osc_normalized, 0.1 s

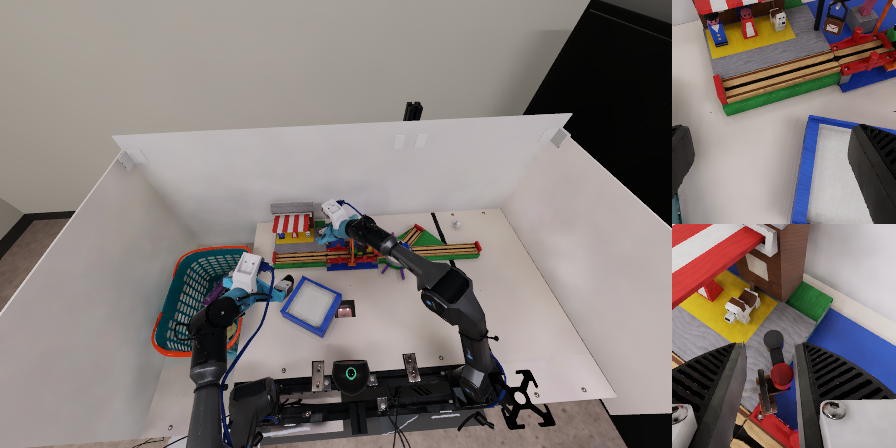R 486 81 138, 58 41 -70, 58 -81 0, 27. L 276 247 211, 71 -28 -65, -35 -94 1, 90. Camera -68 77 866, 62 -3 -79, -7 -100 -1

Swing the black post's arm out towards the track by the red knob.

[-0.010, 0.015, -0.001, -0.006, -0.002, -0.066, 0.43, 0.000, 0.000, 0.000, 0.000, 0.000, 0.000, -0.93]
